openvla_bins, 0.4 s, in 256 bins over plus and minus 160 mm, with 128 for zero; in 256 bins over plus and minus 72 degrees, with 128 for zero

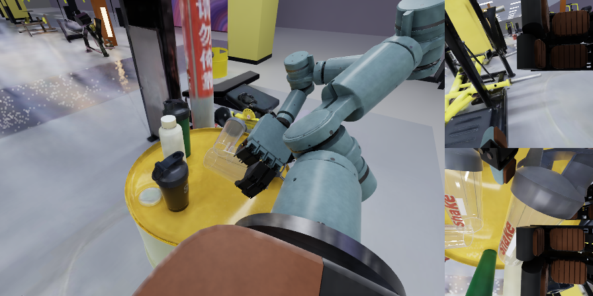R 95 68 592, -29 40 87, 78 -42 46, 87, tips -68 -59 116, -101 -164 116, -72 -168 115, -14 -82 62, 5 -92 52. L -492 695 263, -88 30 37, 17 -52 83, 147, tips -81 47 121, -118 210 87, -92 222 82, -12 82 61, 8 92 53. Base. Head -61 38. Camera 532, 0 -80 -60

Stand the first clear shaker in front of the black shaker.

122 122 123 127 128 129 66 128 128 128 128 128 128 128 128 128 128 128 128 128 128 128 128 128 128 128 128 128 254 128 128 128 128 128 128 128 128 128 128 128 128 128 128 128 128 128 128 128 128
